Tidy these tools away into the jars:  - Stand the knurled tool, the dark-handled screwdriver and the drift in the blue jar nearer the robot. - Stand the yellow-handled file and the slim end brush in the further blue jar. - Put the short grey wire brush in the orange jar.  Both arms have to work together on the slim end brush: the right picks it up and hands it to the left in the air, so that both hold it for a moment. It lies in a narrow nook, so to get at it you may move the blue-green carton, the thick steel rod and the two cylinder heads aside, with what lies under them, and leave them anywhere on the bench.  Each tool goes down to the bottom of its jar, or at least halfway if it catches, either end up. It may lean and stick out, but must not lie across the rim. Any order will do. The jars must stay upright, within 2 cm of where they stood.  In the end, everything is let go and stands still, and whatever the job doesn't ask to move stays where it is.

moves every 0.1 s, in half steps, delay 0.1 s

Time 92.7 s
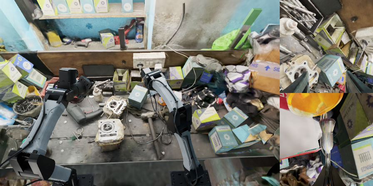C556 R549699398568565535475475594005 L438669381528566570557430543043

R496564502483492494496
R492574503484492496496
R494564499484494496496
R494560497486496499496
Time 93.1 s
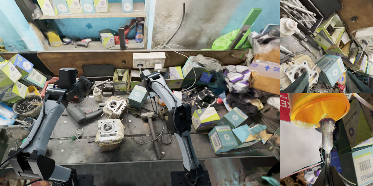C556 R549705398568565535472479594005 L438669381528566570557430543043

R494560501488496499496
R494566501488496501496
R494556499488498499496
R496552498488498499496
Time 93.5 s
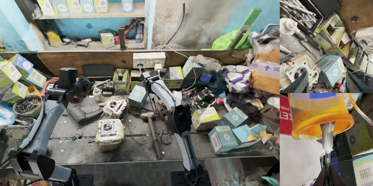C556 R548709399567566535471480594005 L438669381528566570557430543043

R496552500488498499496
R496558502488498499496
R496560502488498499496
R498560500488498499496
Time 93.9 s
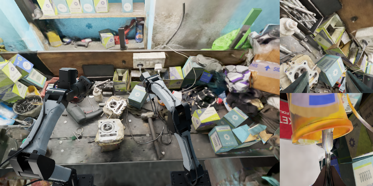C556 R547711399566567535471480593005 L438669381528566570557430543043

R498564500488498499496
R498562502490498499496
R498556500490500497496
R500550498488500497496
